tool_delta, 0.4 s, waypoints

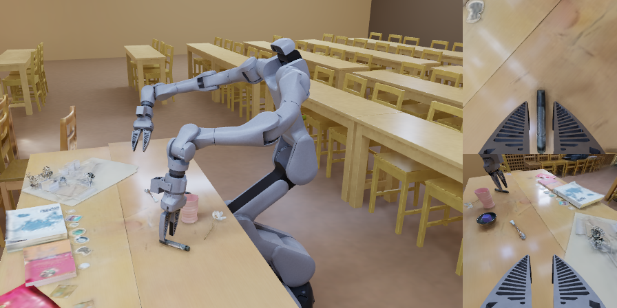R -463 721 2054, -6 67 -74, -100 0 8, 42. L -237 828 1404, -18 98 -3, 47 11 87, 47. Base. Camera 872, 0 34 94, 100 0 0

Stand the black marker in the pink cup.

R500500500500500500501 L500502524501499499501 B500500501
